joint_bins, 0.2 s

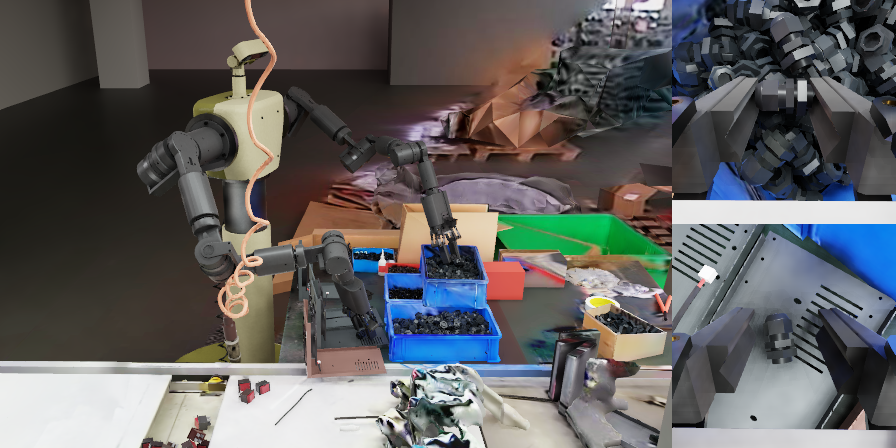R joints -52 60 55 -80 62 81 -35, 483 -234 31, 13 40 -91, 87 -49 -9, 42. L joints -147 -106 144 -47 -27 73 -24, 654 89 147, 36 -18 -91, -44 -90 0, 32. Camera 949 -1738 917, -32 88 -34, 94 34 0

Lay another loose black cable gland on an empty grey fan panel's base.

128 128 128 128 128 128 128 140 128 128 128 128 128 128 128 0
